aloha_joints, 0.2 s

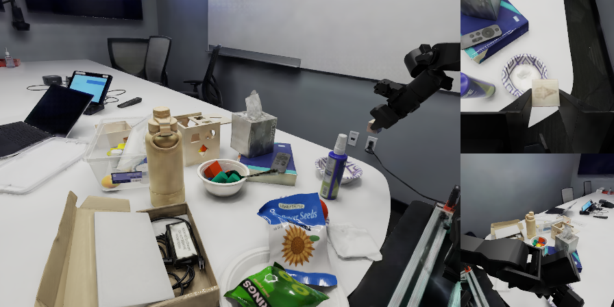R joints -49 90 75 -46 -18 -41, 291 -256 201, 54 -15 -83, -9 -99 12, 26. Camera 77 581 445, 63 -65 -43, -70 -71 4
[-0.858, 1.568, 1.303, -0.798, -0.311, -0.720, 0.30]

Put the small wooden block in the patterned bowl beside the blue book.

[-0.797, 1.694, 1.201, -0.575, -0.346, -0.645, 0.00]
